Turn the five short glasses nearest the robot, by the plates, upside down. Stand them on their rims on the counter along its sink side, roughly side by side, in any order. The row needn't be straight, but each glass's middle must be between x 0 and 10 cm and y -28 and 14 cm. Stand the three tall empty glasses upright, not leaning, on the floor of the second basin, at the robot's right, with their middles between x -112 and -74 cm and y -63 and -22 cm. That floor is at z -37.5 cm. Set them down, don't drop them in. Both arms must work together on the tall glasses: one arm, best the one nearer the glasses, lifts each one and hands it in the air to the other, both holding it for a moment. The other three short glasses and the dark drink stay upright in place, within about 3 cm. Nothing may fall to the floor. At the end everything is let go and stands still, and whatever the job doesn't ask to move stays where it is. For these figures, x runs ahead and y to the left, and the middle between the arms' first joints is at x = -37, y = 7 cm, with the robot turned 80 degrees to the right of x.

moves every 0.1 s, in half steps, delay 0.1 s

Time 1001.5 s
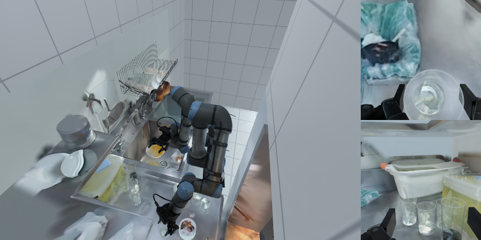C541 R446755461447500415415501553088 L468775346458587474447500585068

L383420764500576500490
L417430758500572500490
L454444717500558500490
L479464644500538502490
L493486566502516500490
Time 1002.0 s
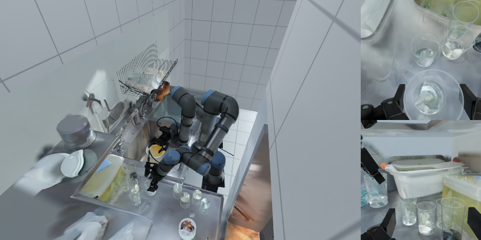C541 R446755461447500415415501553088 L447758399450587498497500600068

L500500518
L500504504
hold
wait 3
L494500522500506500490
L475496576500522500490
